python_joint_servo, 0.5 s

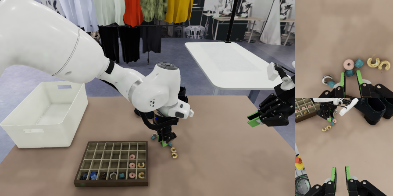R joints -11 -58 -1 -166 37 113 -91, 310 -339 207, 22 53 -82, 92 -38 0, 22. L joints -37 19 -14 -113 8 133 8, 385 -59 22, -1 0 -100, -87 -49 1, 27. Camera -95 4 577, 82 0 -57, 0 -100 0
right.servo_j([-0.188, -1.004, -0.022, -2.899, 0.652, 1.972, -1.581])
right.gripper.move(0.022)
left.servo_j([-0.643, 0.328, -0.238, -1.978, 0.140, 2.320, 0.140])
left.gripper.move(0.027)

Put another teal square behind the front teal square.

left.servo_j([-0.644, 0.345, -0.234, -1.980, 0.148, 2.340, 0.136])
left.gripper.move(0.000)
